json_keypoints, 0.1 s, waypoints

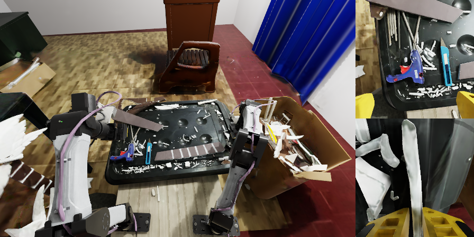R 419 -356 23, 0 0 -100, 17 -99 0, 12. L 276 243 253, 49 0 -87, 2 -100 1, 79. Camera -58 -45 754, 64 3 -77, 3 -100 -2
{"right": {"points": [419.2, -356.0, 142.7, 415.9, -340.3, 22.7, 421.3, -371.9, 22.7]}, "left": {"points": [217.7, 242.7, 357.6, 277.0, 193.5, 253.1, 275.3, 292.8, 252.6]}}

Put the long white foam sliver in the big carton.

{"right": {"points": [418.7, -353.5, 144.8, 415.0, -340.0, 24.8, 419.5, -366.9, 24.8]}, "left": {"points": [217.8, 241.8, 357.5, 277.2, 192.5, 252.8, 275.3, 292.9, 252.6]}}
